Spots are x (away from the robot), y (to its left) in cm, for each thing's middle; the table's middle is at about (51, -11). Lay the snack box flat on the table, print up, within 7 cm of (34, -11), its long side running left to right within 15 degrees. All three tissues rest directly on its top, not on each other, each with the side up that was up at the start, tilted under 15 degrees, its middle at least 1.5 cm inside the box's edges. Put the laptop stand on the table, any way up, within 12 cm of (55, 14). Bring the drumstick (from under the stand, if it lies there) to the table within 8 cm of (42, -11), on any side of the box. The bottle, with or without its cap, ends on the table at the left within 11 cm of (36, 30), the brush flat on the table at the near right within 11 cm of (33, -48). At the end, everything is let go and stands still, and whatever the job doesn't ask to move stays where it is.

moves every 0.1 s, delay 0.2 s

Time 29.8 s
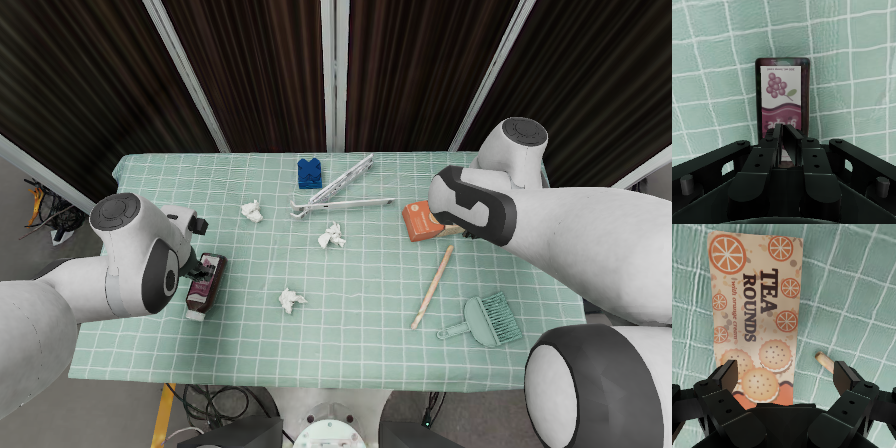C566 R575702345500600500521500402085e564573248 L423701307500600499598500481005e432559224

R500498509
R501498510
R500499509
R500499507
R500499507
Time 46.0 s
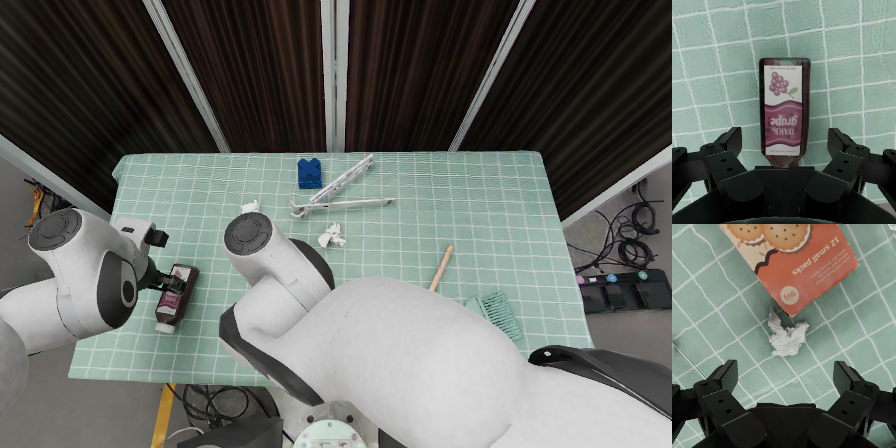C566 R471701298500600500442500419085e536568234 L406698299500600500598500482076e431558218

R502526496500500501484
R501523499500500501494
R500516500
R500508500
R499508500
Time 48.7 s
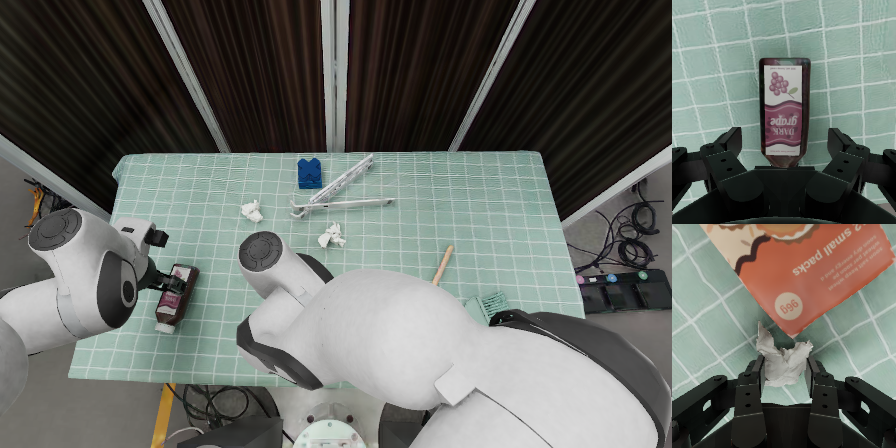C566 R472708297500600500442500419034e534570237 L406698299500600500598500482076e431558218

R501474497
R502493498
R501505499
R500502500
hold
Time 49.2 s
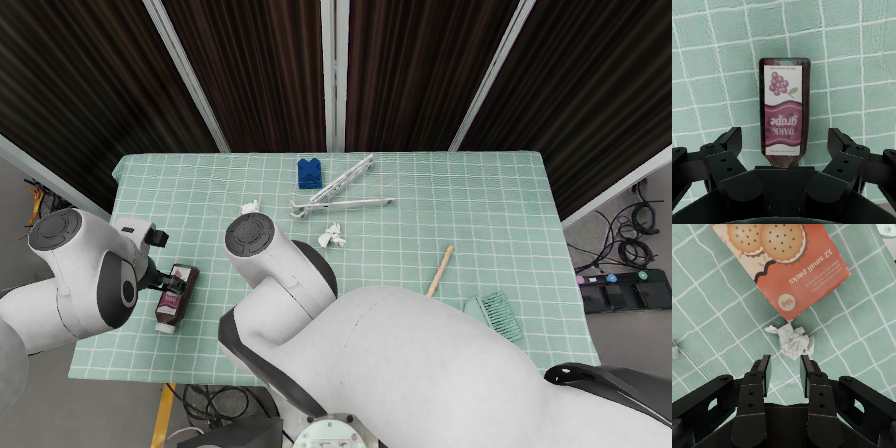C566 R472699297500600499442499419027e538565230 L406698299500600500598500482076e431558218

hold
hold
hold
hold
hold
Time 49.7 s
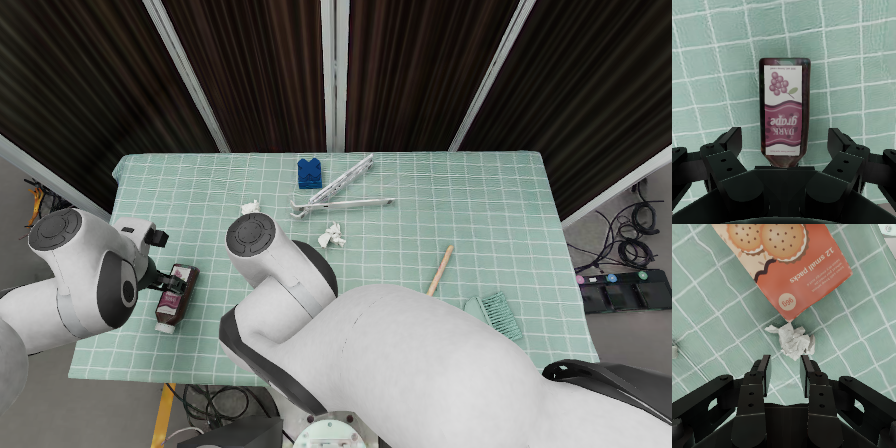C566 R472699297500600499442499418027e538566230 L406698299500600500598500482076e431558218

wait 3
R500500499500500500540
R500500500500500500540
R496506499496500494540
R493512499492501488534
R487517500489501484524
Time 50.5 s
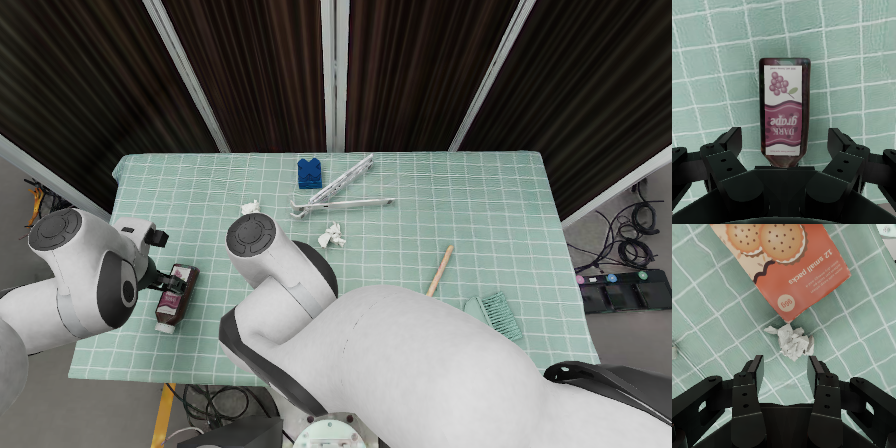C566 R472700295505600495442499419054e535569234 L406698299500600500598500482076e431558218

R487518503489500483515
R495519501492500487506
R497519501496500491500
R501517499497500494500
R501509500498500496500
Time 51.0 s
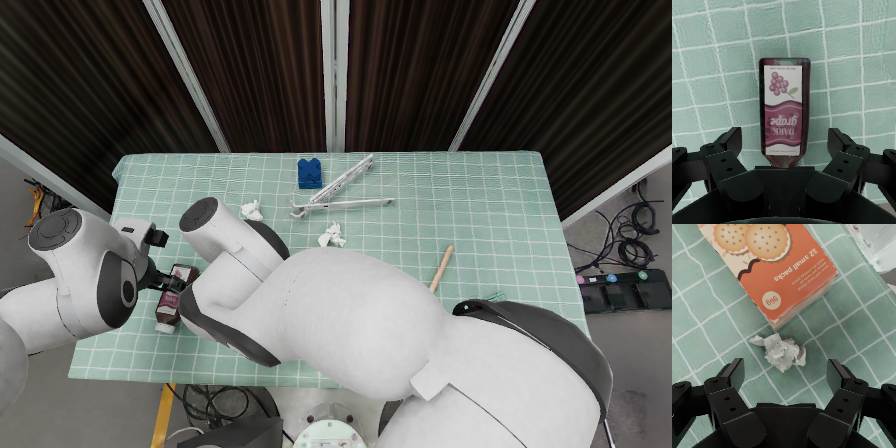C566 R468709294525595481442499419074e527577243 L406698299500600500598500482076e431558218

R499507502
R503507501
R503510499
R502510500
R502509500
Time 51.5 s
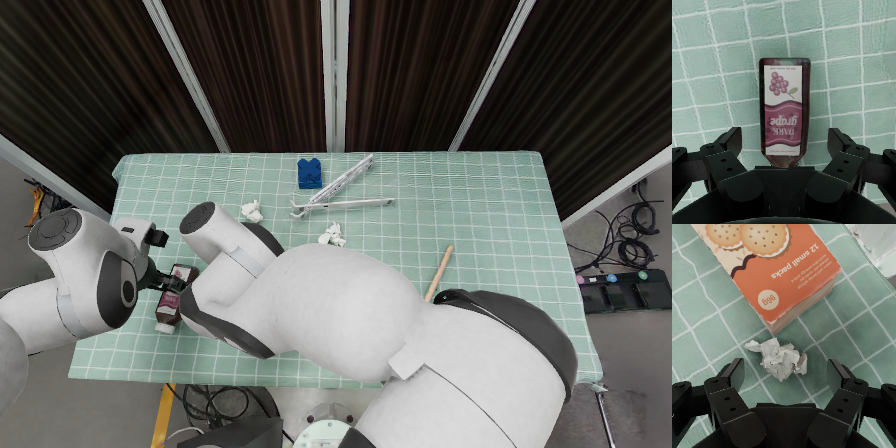C566 R469713293528594478442499419074e524581246 L406698299500600500598500482076e431558218

R502508500
R502508500
R501506501
R501503502
R500501502
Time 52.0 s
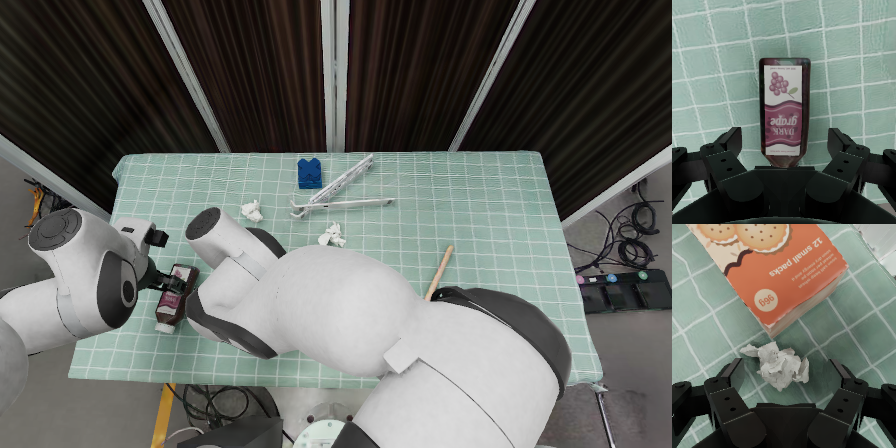C566 R470716293528594478442499419074e524581246 L406698299500600500598500482076e431558218

hold
hold
hold
hold
hold
hold
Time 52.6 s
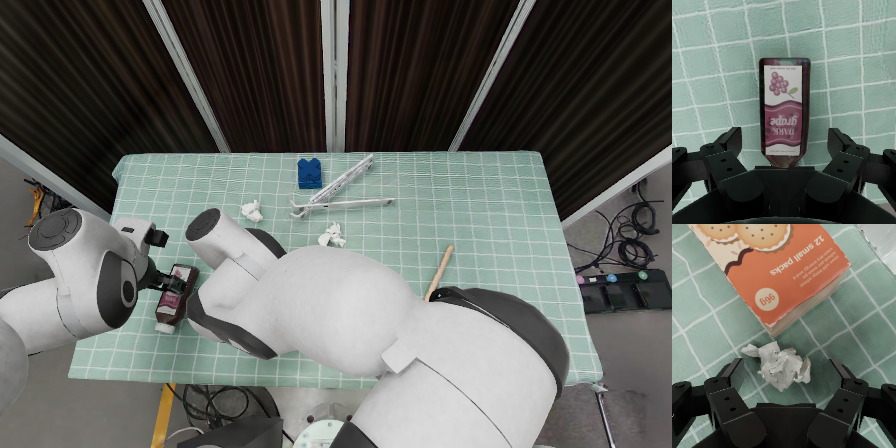C566 R470716293528594479442499419074e524582246 L406698299500600500598500482076e431558218

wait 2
R500502501501500500460
R500503501501500500460
R500502500500500500462
R501501499500500500472
R500499500500500500482
R500499500500500500492
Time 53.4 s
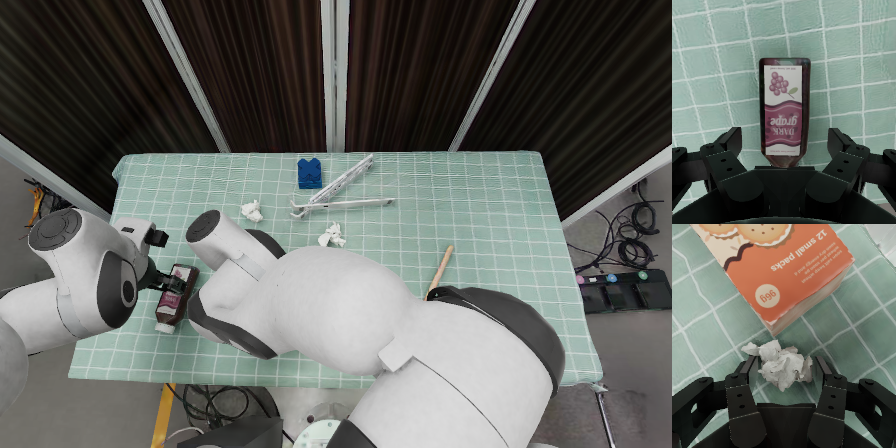C566 R470717294528594480442500419040e523582247 L406698299500600500598500482076e431558218

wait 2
R500497500
R499494500
R499491501
R498490500
R499495499
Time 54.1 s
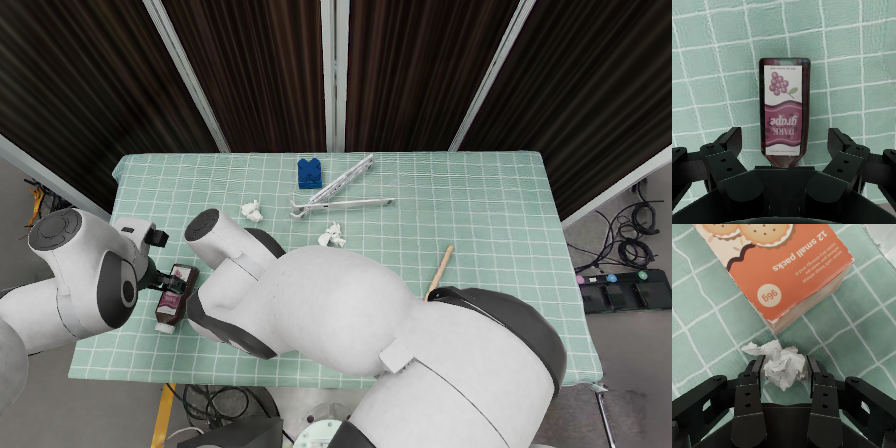C566 R470716294528594480442501419035e523582246 L406698299500600500598500482076e431558218

R499498499
hold
hold
R496500503502499506500
R493500508506498511500
R492500510509497514500
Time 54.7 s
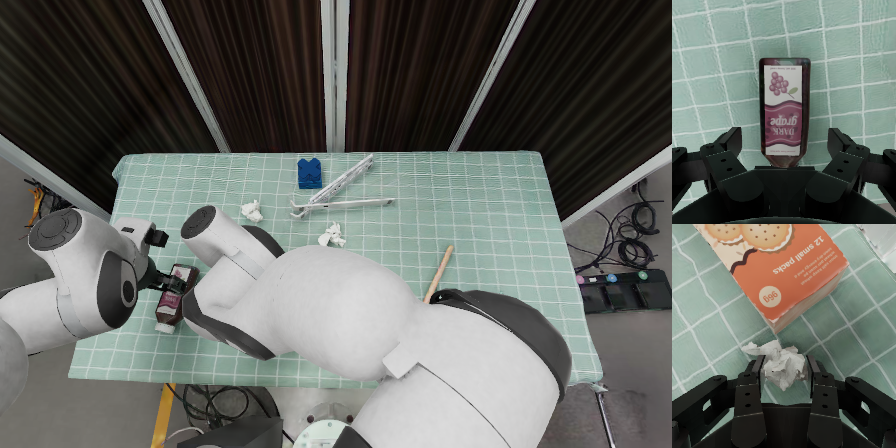C566 R468714295526595481442500418035e524580245 L406698299500600500598500482076e431558218

R493499508508497512500
R489500510508497512500
R489499513508497512500
R489499514509498513500
R489499513509498513500
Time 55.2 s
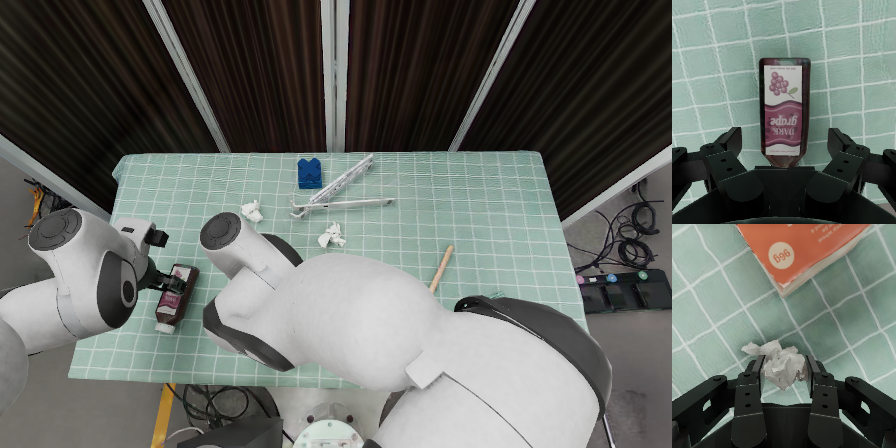C566 R462714302504600497446500416035e528577244 L406698299500600500598500482076e431558218

R487499513509497513500
R487499514508497512500
R487499516508497512500
R486500516508497512500
R486501515509497513500
